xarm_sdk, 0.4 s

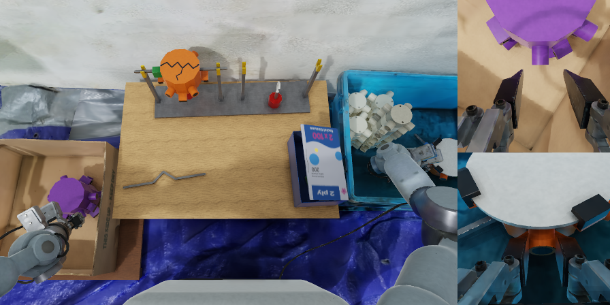R 435 -707 49, 12 -75 -64, -99 -17 1, 23. L 227 481 204, 32 20 -93, 52 -85 0, 38. Camera 143 1 1184, 28 1 -96, 0 -100 -2
right.set_servo_cartesian([434.9, -706.9, 49.3, 179.0, -49.8, -79.3])
right.set_gripper_position(193)
left.set_servo_cartesian([226.8, 480.8, 203.9, -179.8, -21.9, 31.3])
left.set_gripper_position(321)

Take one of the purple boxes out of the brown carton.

right.set_servo_cartesian([434.3, -707.9, 48.2, 179.0, -50.0, -79.3])
right.set_gripper_position(287)
left.set_servo_cartesian([226.8, 480.7, 204.0, -179.8, -21.9, 31.3])
left.set_gripper_position(318)
